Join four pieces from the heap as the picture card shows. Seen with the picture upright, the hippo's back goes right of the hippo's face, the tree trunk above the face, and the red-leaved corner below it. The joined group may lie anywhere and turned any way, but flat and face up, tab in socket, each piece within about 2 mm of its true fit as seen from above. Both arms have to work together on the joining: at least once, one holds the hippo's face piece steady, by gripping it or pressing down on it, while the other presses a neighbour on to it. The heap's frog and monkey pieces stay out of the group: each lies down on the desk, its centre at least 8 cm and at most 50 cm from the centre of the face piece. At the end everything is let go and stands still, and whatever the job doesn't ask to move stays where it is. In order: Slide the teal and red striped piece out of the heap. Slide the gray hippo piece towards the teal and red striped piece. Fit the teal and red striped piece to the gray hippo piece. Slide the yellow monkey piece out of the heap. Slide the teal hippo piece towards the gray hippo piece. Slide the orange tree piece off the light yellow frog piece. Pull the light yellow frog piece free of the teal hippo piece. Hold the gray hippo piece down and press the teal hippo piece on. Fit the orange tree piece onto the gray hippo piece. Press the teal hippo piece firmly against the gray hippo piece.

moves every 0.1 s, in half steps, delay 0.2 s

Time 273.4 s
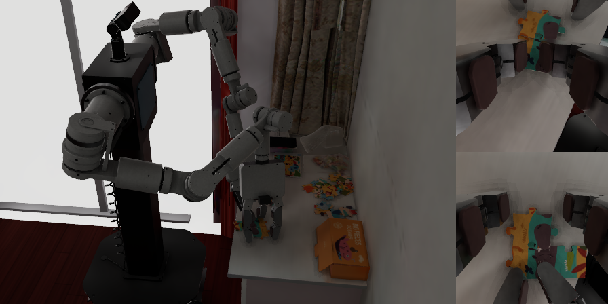C535 R531819578503596471401499487088e479738552 L528819602523576439406500465028e489664708

R502480500
R500480500
R500488500
hold
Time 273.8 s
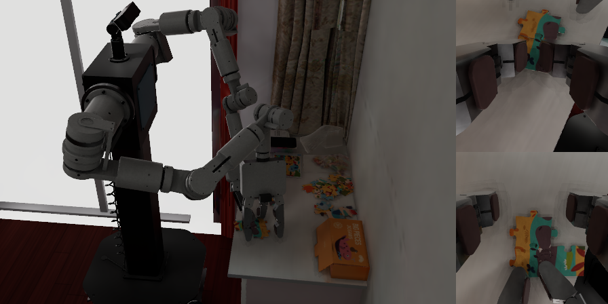C535 R532816577503596471401499488101e480737552 L528819602523576439406500465028e489664708

hold
hold
R499504508506500501484
R498506514514500502484
R498506516516500502490
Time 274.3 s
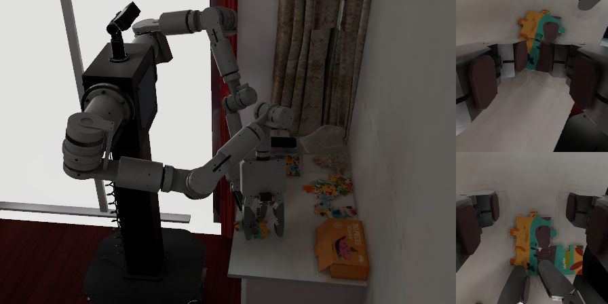C535 R532815577503596471401499488101e480736552 L528819602523576439406500465028e489664708

R498506516516500502484
R498506516516500502485
R498506516516500502489
R498506514516500502496
